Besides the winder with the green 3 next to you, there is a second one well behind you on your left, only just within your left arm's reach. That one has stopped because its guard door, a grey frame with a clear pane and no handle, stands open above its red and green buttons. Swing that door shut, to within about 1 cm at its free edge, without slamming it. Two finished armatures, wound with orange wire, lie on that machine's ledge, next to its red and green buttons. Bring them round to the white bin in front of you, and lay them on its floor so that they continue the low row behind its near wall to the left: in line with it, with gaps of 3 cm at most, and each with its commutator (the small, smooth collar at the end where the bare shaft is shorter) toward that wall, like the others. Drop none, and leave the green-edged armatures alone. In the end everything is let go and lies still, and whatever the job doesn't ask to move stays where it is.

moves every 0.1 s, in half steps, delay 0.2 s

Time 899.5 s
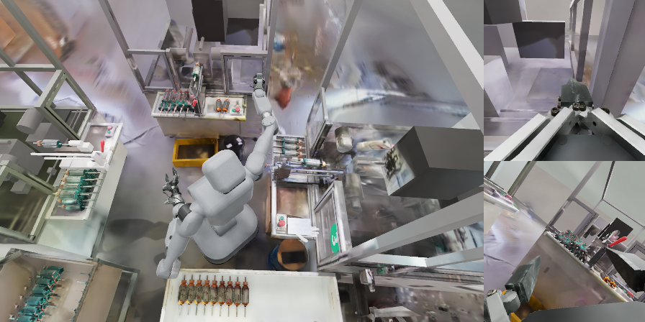C559 R377858444465489593567428517089e402846285 L539825652505514599600499495000e549792490

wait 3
L499500482
L499498462
L482502448497502500500
L460504444494504501500
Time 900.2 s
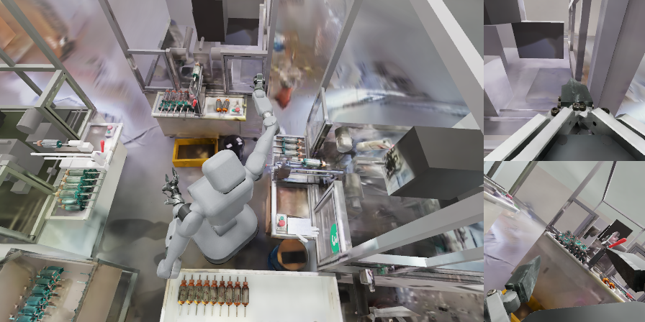C559 R377858444465488593567427516089e403846285 L540824650506514599600499494000e552791489

L426508471488510499500
L419512501482516497500
L407510509482516497540
L426508504482516497540
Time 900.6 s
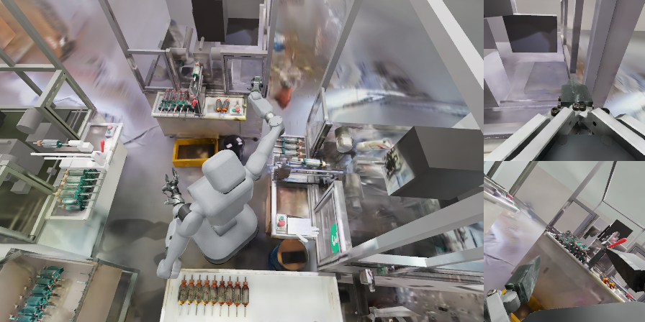C559 R377858444465488593567427516089e403846285 L534826642515521597599497485000e556788487

L439514494482514497540
L437516487484512501537
L437520480482506504524
L438524475482502504514
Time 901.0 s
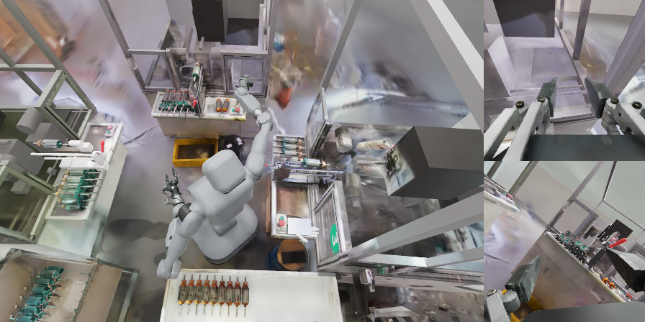C559 R377858444464488593567427516089e403846285 L519829641525533591597493476043e539787493

L442522470485500506505e482508504
L437524467484498508500e489510501
L435530463483496512500
L436528461484494511500
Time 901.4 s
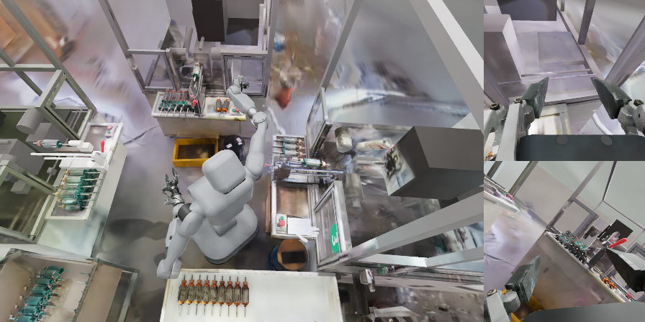C559 R377858444464488593567427516089e403846285 L507834636526545586596493474061e533787494

L438528460484492511500
L443526459484492511500
L446524459486492512500
L445526457486490512500
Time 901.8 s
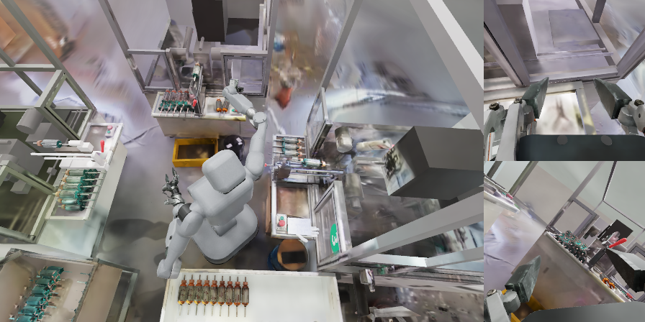C559 R377858444464488593567427516089e403846285 L495840628519556580598498479062e533788494

L445526457484490511500
L446526456484490511500
L444526455486490512500
L447528454486490512500
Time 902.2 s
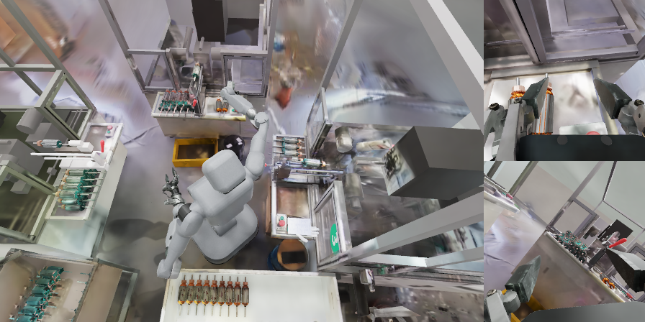C559 R377858444464488593567427516089e403846285 L485846619509566574599504485062e535788494

L449532455484490511500
L452532458484490511500e500518500
L471520475490494507500e500514500
L485530493495498504500
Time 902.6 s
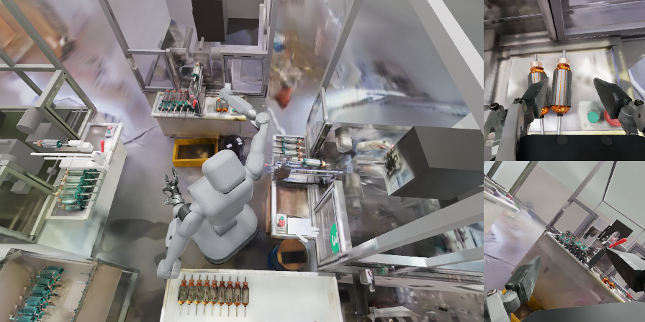C559 R377858444464488593567427516089e403846285 L474851610498574567599511491062e536788494

L489542504496498502500
L488546503
L494530501
L498524503
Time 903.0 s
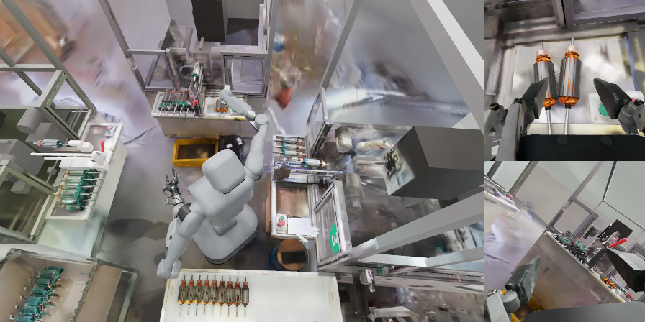C559 R377858444464488593567427516089e403846285 L470857609494577564599514493062e535791494

L498522506
L498524506
L499520504
L498516503
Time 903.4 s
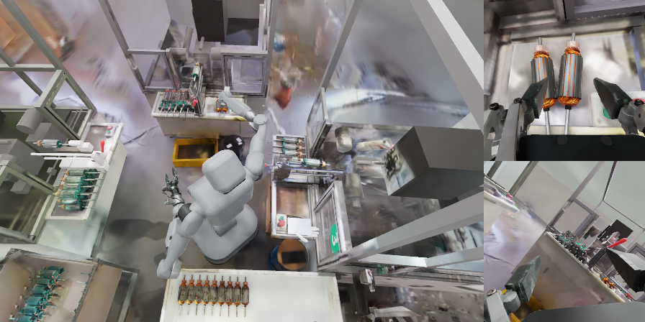C559 R377858444464488593567427516089e403846285 L470861610494577564599514493062e533793494

L498514503
L498514503
L498514503
L498514503
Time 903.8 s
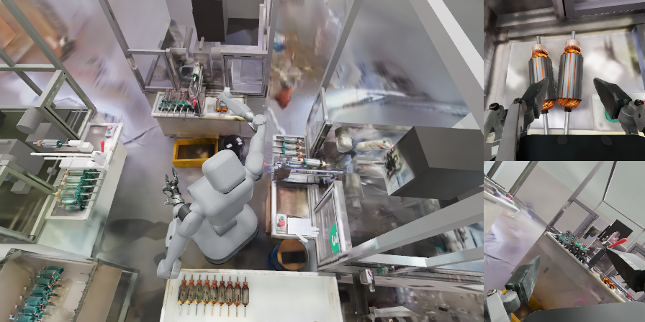C559 R377858444464488593567427516089e403846285 L470864610494577564599514493062e532794494

L497510500
L498506499
L497504500
L497504500
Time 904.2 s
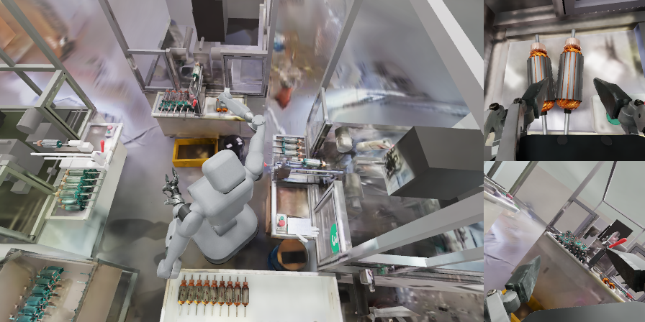C559 R377858444464488593567427516089e403846285 L470866611494577564599513493062e531794494

L498504499
hold
hold
hold
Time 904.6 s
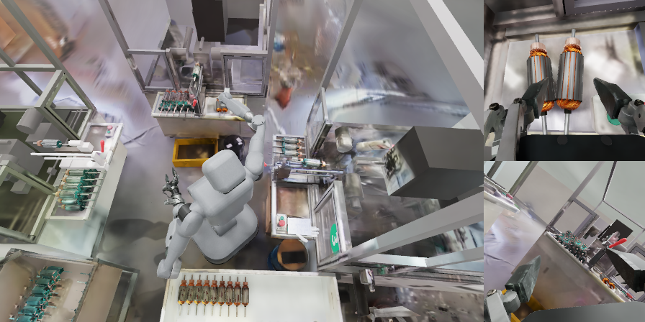C559 R377858444464488593567427516089e403846285 L470866611494577564599513493062e530795494

hold
L500518507498498503500
L499538514495496506500
L504552518494498505500
L505550519
L505534514
L506528512
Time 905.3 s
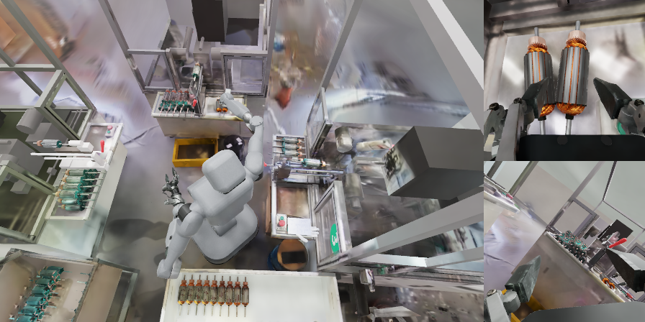C559 R377858444464488593567427516089e403846285 L468873613490578561598517495062e527797494

L503526512
L501526508499500502500
L504520508
L507516508
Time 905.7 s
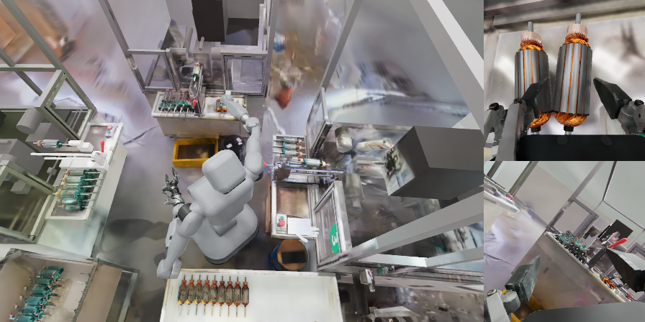C559 R377858444464488593567427516089e403846285 L468880616489578561598518495062e521801494

L501514506
L499512504
L502510504
L503510502
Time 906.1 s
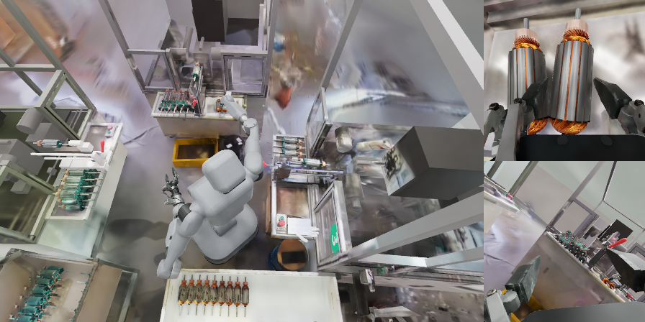C559 R377858444464488593567427516089e403846285 L468882617489579561598518495062e518802494

L500510503
L499510502
L502506501498500499460
L500504500498500499460
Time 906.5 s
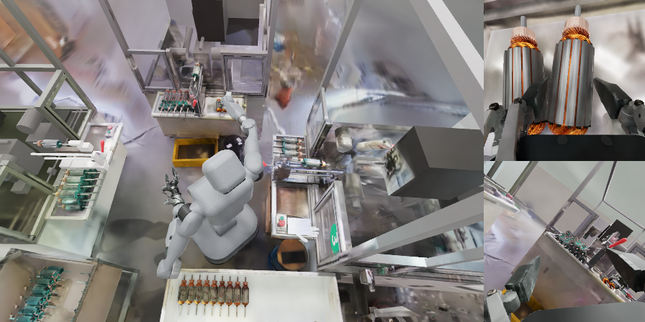C559 R377858444464488593567427516089e403846285 L468884618489578561598518495062e516803494

L503502500500500500460
L503502500500500500460
L501502498500500500460
hold
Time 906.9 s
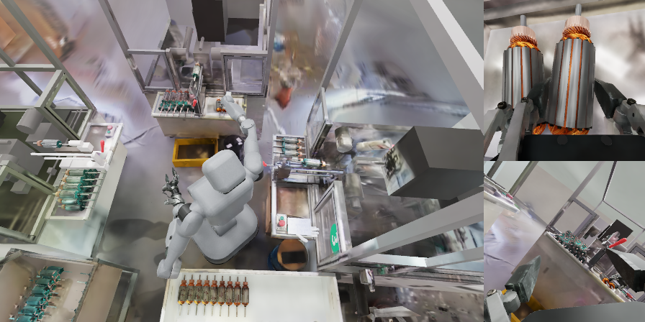C559 R377858444464488593567427516089e403846285 L468884618489579561598518495055e515803494

hold
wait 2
L503502500498500499514
L503500500
L503500500
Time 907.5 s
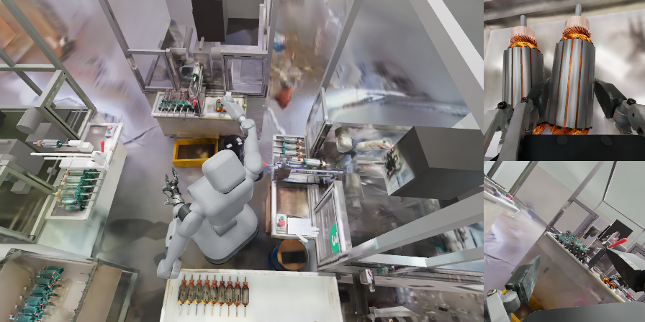C559 R377858444464488593567427516089e403846285 L468884618489579561598518495055e515804494

L494498501502500501492
L493498500502500501489
L496500499500500500491
hold
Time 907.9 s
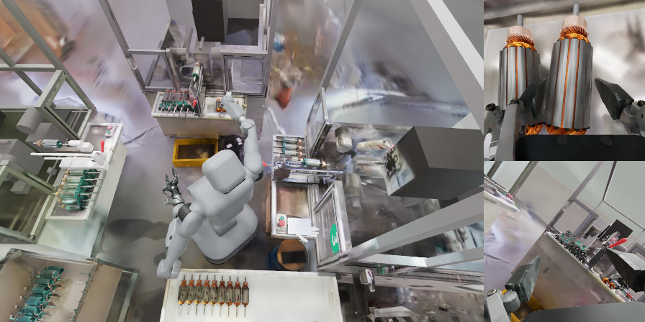C559 R377858444464488593567427516089e403846285 L469885618490579561598517494061e515804494

hold
hold
hold
L502498501500506500500
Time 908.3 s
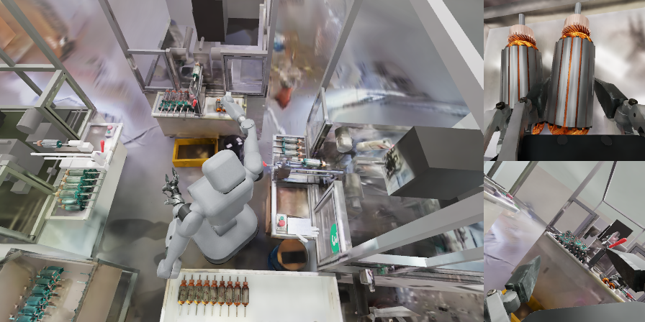C559 R377858444464488593567427516089e403846285 L468885618489579561598517495056e515804494

L502498501503510500500
L500498503503512500500
L498502499500512500500
L498500499500508500460
L498500499502502501460
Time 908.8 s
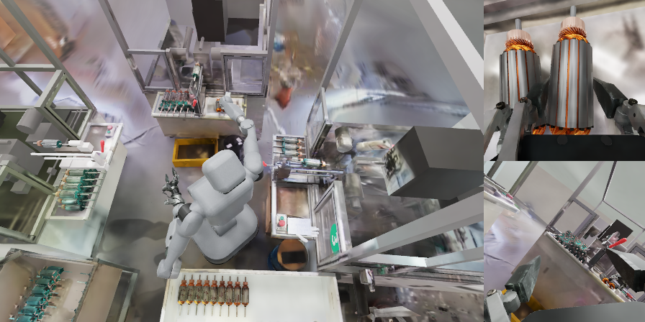C559 R377858444464488593567427516089e403846285 L469884618494578562598517488056e514804493

L500500500500502500460
L500500500500500500460
L500500500500500500460
hold
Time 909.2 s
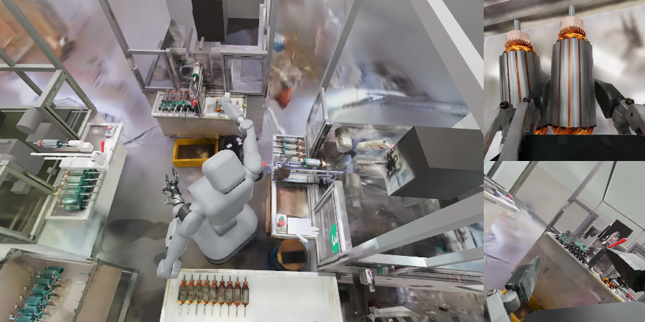C559 R377858444464488593567427516089e403846285 L468884618495578562598517486053e513804493

hold
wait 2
L500488493
L500474487
L498458483
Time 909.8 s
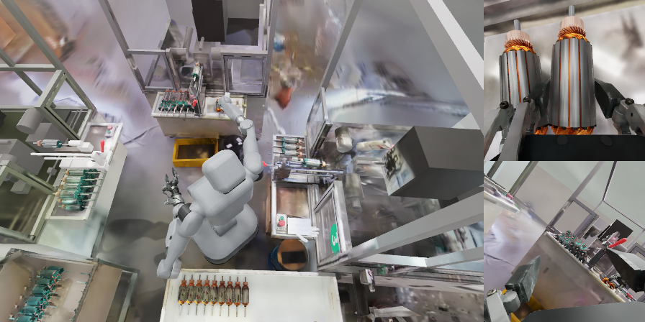C559 R377858444464488593567427516089e403846285 L468884618495578562598517486053e514804493

L499446482
L503430482
L502416484
L482410474506496502490
